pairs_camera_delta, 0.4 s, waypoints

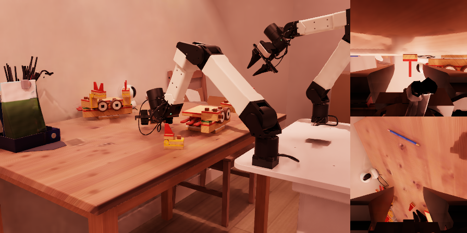R 350 -210 1533, -62 63 47, 43 77 -47, 46. L -83 12 1408, -16 14 98, -99 3 -16, 53. Camera 334, 0 -98 -21

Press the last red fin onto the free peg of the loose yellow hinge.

R: position x=+0 y=+0 z=+0 rotation rx=-0.1 ry=+0.0 rz=+0.0 grip=+1 | L: position x=-12 y=+7 z=+40 rotation rx=+0.3 ry=-0.1 rz=+0.1 grip=+1
